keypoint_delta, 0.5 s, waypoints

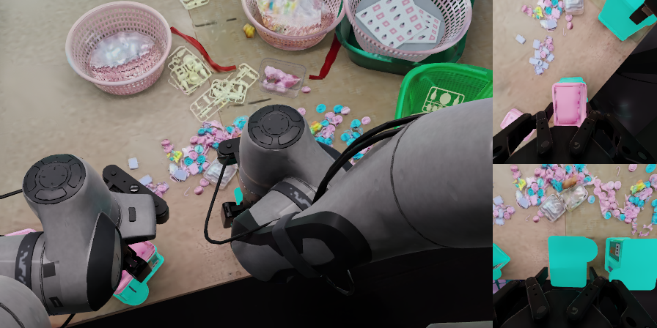R 30 881 301, -1 100 0, 97 1 26, 88. L -216 867 225, 0 100 -1, 80 0 -60, 71. Camera 955, 0 90 43, 100 0 0

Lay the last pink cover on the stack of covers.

R452442481504501513500499490 L485476499469500525532499476
